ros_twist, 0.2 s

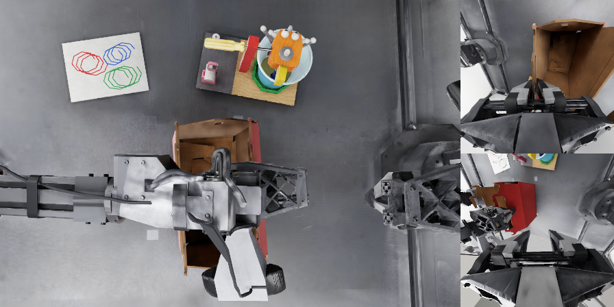R -24 -238 337, -2 38 -93, 3 -93 -38, 46. L -10 -87 249, 7 -29 -96, -5 96 -29, 2. Camera 1 -9 867, 6 -7 -100, -2 -100 7

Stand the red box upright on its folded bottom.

right_twist: {linear: {x: 0.000, y: 0.000, z: 0.000}, angular: {x: 0.00, y: 0.00, z: 0.00}}
right_gripper: {position: 0.047}
left_twist: {linear: {x: -0.001, y: 0.016, z: 0.043}, angular: {x: 0.03, y: -0.03, z: 0.00}}
left_gripper: {position: 0.000}
